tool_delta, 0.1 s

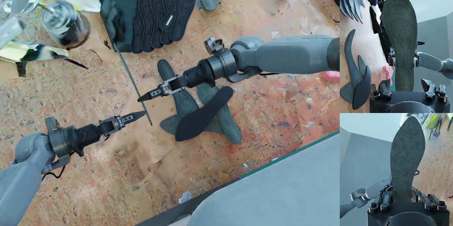R -72 942 259, -91 1 -40, -10 97 23, 42. L -71 947 222, 92 1 38, 9 -98 -19, 70. Camera 1130, 0 97 23, 100 0 0

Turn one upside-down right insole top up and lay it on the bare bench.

R500500500500500500478 L500502508499500499496
